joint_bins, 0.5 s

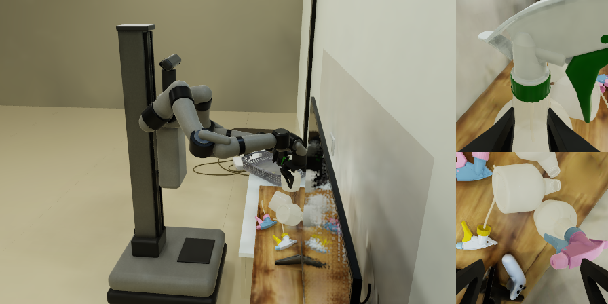R joints -42 44 -34 -95 -24 -8 -83, 574 -167 226, 8 19 -98, 82 55 17, 89. L joints 1 39 -4 -104 22 4 -60, 549 129 171, 37 -89 -26, -93 -38 -2, 29. Torso joints 338. Base. Camera 456 -1679 892, -10 93 -34, 99 11 0

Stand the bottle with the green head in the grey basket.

114 120 111 147 114 94 131 252 172 160 168 92 156 132 147 0 128 128 128 128
